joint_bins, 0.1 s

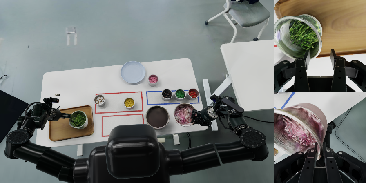R joints 142 -76 -81 92 10 54 -43, 224 -379 225, -3 36 -93, -61 -74 -27, 13. L joints -84 64 32 -73 74 -43 -23, 344 409 130, 18 -21 -96, 17 97 -18, 45. Camera -36 -47 1313, 40 -1 -91, -7 -100 -2

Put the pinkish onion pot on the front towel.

127 135 129 136 135 118 130 0 128 128 128 128 128 128 128 134
